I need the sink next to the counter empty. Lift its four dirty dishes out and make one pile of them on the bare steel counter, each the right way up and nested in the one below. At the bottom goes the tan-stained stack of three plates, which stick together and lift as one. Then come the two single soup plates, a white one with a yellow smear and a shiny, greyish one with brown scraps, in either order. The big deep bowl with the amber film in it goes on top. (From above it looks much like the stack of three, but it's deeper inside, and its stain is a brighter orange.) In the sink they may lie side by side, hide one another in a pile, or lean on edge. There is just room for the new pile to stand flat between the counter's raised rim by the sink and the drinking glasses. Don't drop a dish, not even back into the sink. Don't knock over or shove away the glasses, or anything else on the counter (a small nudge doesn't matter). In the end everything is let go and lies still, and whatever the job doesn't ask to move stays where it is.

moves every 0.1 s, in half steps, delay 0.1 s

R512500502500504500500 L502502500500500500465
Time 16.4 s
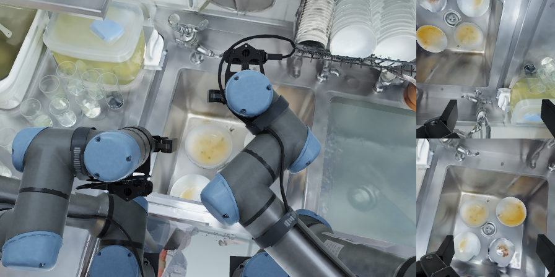C565 R516712374503588548600499496088 L462712346501587548400498506088

R526500503500508500500 L504504501500500502465
R560500508500518500500 L508510501500500502466
R586500509500524500500 L510514499501500504482
R622500505500536500500 L516522500501500506500
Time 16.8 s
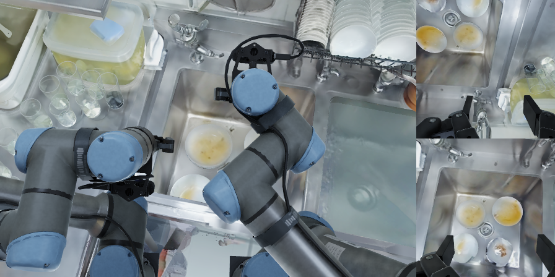C565 R523712374506588548599499489088 L463713346501587548400498506054

R639500500500540500500 L520526501501502508500
R653500489500544500500 L524534501501502508500
R652500481500544500500 L526538501501502508500
R649500469500544500500 L530546502502500512500
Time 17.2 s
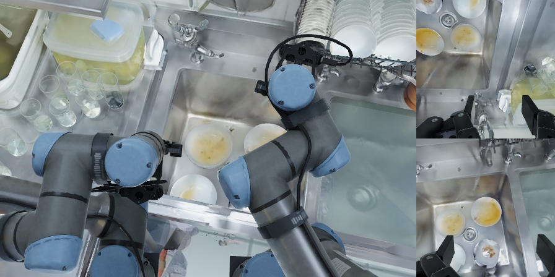C565 R548712374518588545594499465088 L466718346497587549400493506053

R646500460500546500500 L534550502502500514500
R642500447500544500500 L538558503502502514500
R639500439500546500500 L542562505502502514500
R634498426500544500500 L545570508502502516500
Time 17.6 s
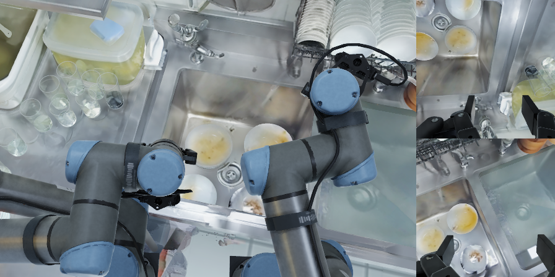C565 R574712366529588538580499440088 L473727346490586550401485507053

R629500420500546500500 L547574508502500518500
R611498421500538500500 L549582510499502520500
R592498429500534500500 L551588514499502522500
R559498449500522500500 L550596520499502522500
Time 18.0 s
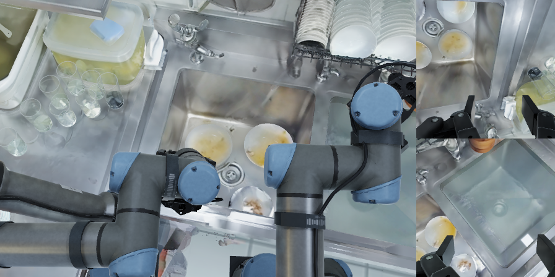C565 R596712352538588529562499421088 L481741348481584551404473508053

R539498465502516500500 L551602527497500522500
R516498484502506500500 L548608536493500521500
R507500493 L547614544491500521500
L544622554488500519500
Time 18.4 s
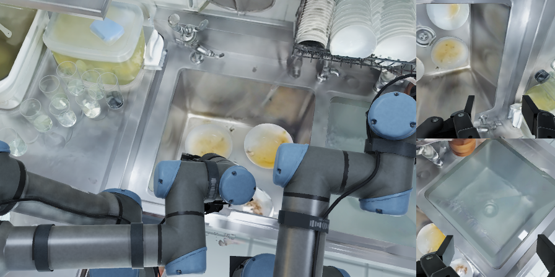C565 R603712346541588526554499416088 L491760353470582549408461509053

L541626560486500518500
L538632567484500516500
L538634569484500516500
L537638573482502512500
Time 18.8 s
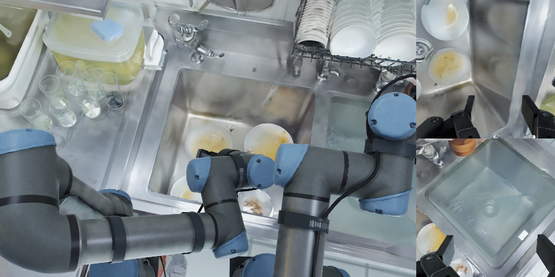C565 R603712346541588526554499416088 L498783364461582542413452513053

L535638573482502512500
L533640575483504510500
L533638573485504510500
L531640574485506508500
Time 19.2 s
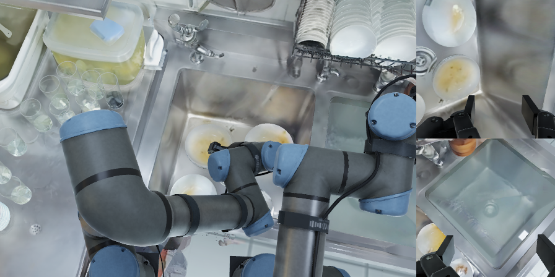C565 R603712346541588526554500416088 L505807377456583534417448520053

L529640572485506506500
L527642572485508504500
L525642570485508504500
L524644568487508504500
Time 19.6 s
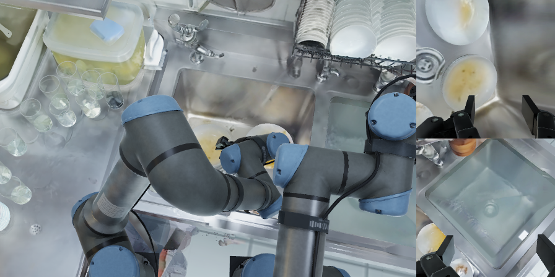C565 R603712346541588526554500416088 L510833390454584528420447529053

L524644568488508502500
L520646565490510501500
L520646563490512501500
L518634553494512501500
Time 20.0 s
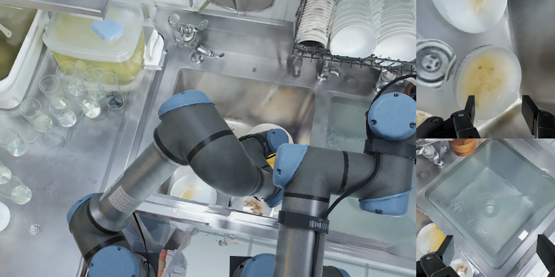C565 R603712346541588526554500416088 L514859403454585525423448537053

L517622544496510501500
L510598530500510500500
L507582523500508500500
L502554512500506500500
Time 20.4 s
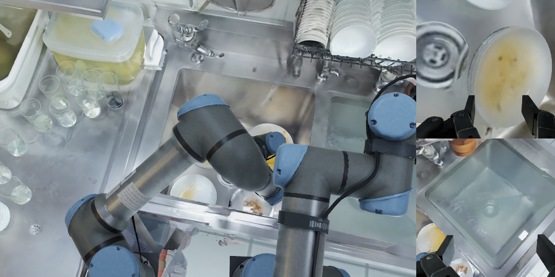C565 R603712346541588526554500416088 L517879410456586526426449543053

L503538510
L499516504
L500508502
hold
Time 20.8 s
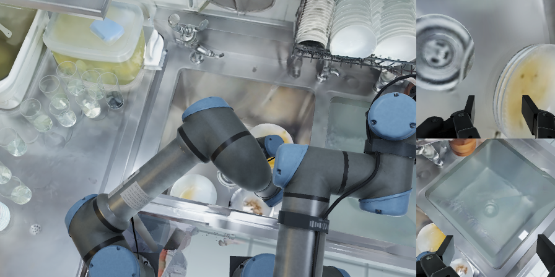C565 R603712346541588526554500416088 L518885411456586526427449545053

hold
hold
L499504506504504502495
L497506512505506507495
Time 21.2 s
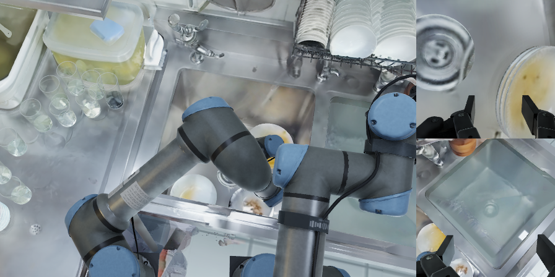C565 R603712346541588526554500416088 L518885411456586527427449545053

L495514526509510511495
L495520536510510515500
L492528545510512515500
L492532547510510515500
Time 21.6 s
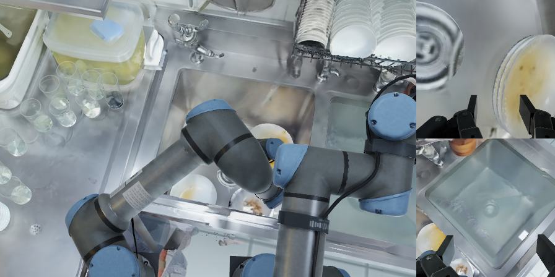C565 R603712346541588526554500416088 L517888417452581534433441546048

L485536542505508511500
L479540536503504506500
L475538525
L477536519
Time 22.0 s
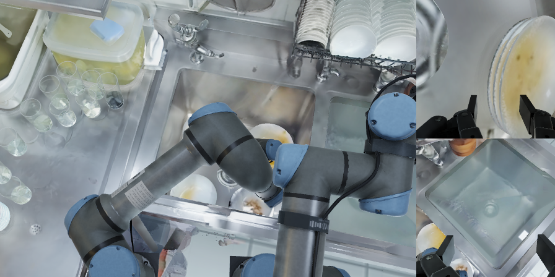C565 R603712346541588526554500416088 L514894424449577539439436546048

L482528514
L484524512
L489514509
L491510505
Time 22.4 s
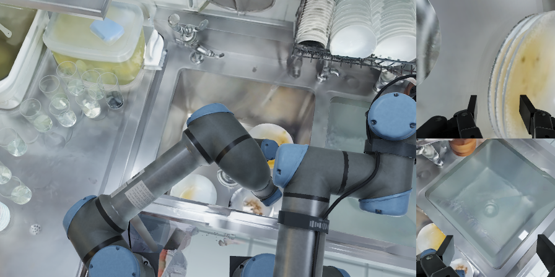C565 R603712346541588526554500416088 L511899426449576539439436546048

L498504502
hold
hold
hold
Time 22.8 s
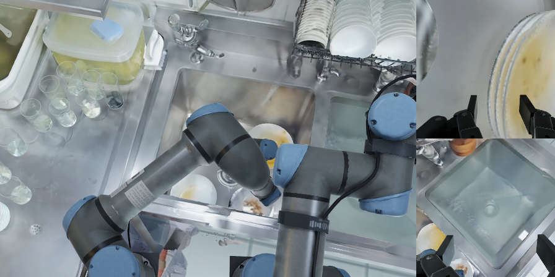C565 R603712346541588526554500416088 L510900427449576539439436546048

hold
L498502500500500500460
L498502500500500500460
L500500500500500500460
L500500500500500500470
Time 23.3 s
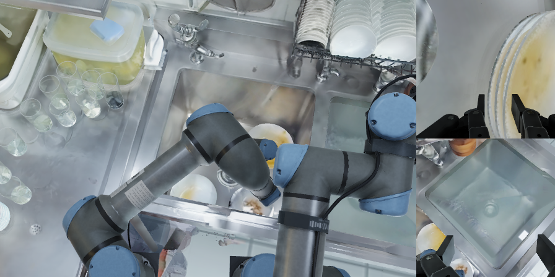C565 R603712346541588526554500416088 L510900427449576539439436546028

L500500500500500500476
L500500500500500500476
L500500500500500500476
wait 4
L500496500
L500492500
L500478500
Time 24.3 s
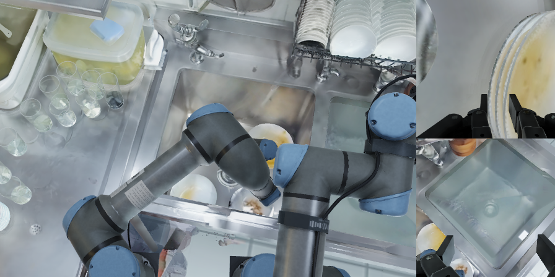C565 R603712346541588526554500416088 L510900427448576539439435546025

L502466500
L504450502
L504444502500500498477
L504434502500500498478
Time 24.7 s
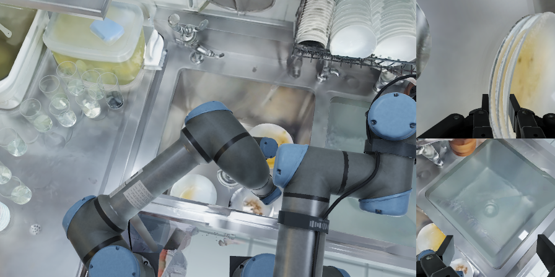C565 R603712346541588526554500416088 L510895426448576539439436547022

L503428504502500498478
L503440504
L503456504
L503478504
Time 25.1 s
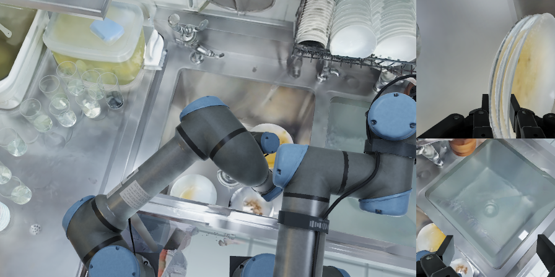C565 R603712346541588526554500416088 L510885426449577539439436546023

L503486504
L503492504
L503492504
L503494504
L503494504
L503494504
L503494504
L506486501502498502490
L508478499
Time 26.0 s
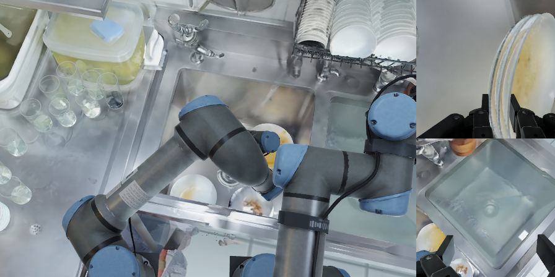C565 R603712346541588526554500416088 L510883426449577539439436546023

L515456490501496504490
L518442482503496504490
L524414471505492509490
L527398465507490509490
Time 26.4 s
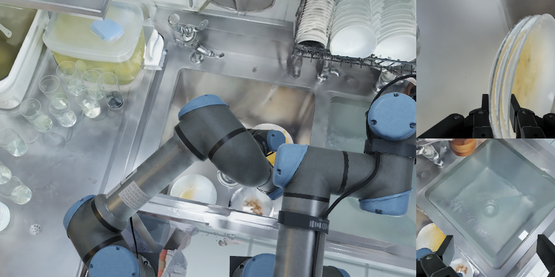C565 R603712346541588526554500416088 L512876424445575538440433544023

L528370457507486511490
L524358453508484513490
L514344449508482513490
L509344449508482513490
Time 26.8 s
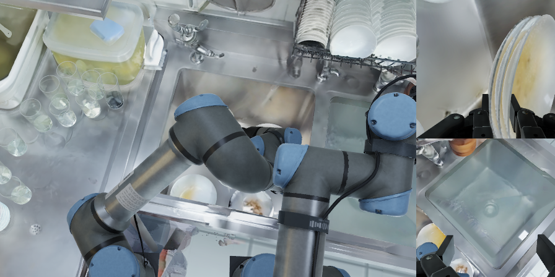C565 R603712346541588526554500416088 L516853416436569535441427536023

L492344451509480511490
L478348449507478511490
L449356455507474509490
L429362457505472507490
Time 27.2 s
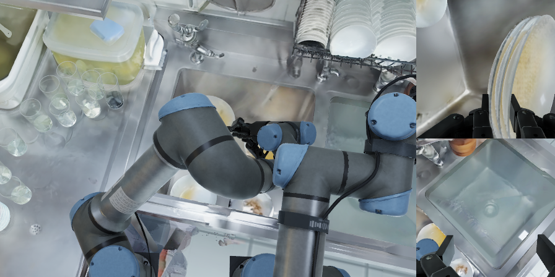C565 R603712346541588526554500416088 L513826407427562530443421524023

L398384461505468505490
L380396463503466504490
L363420467502462502490
L357430470500462500490
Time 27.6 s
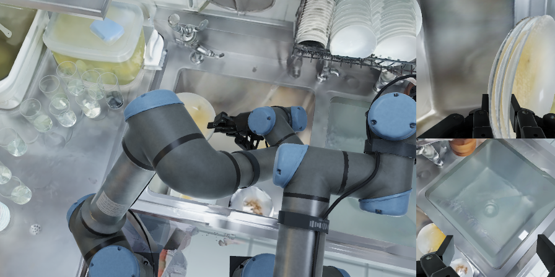C565 R603712346541588526554500416088 L495805400421559516442419511023

L349448469500460498490
L347454468500460498490
L345468466501458496490
L345474466501458494490
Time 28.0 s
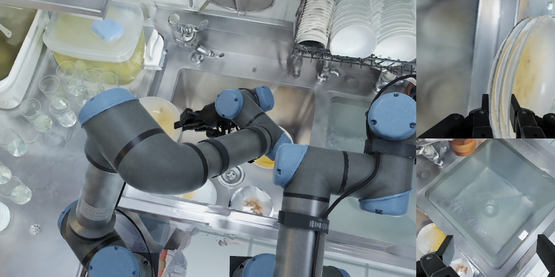C565 R603712346541588526554500416088 L468796395420559496441420496023

L343482466501458494490
L343484466501460494490
L343490466501460494490
L343492464501460494490
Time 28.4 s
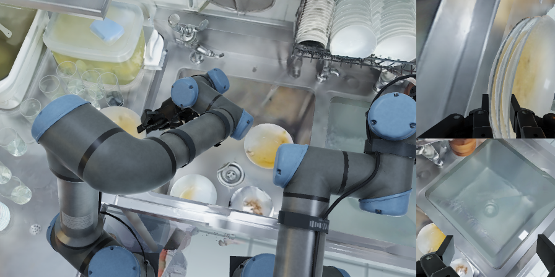C565 R603712346541588526554500416088 L440792389425562476441422480023

L351498469501462494490
L358500472503466494490
L377508482502474496490
L393512488502480498490
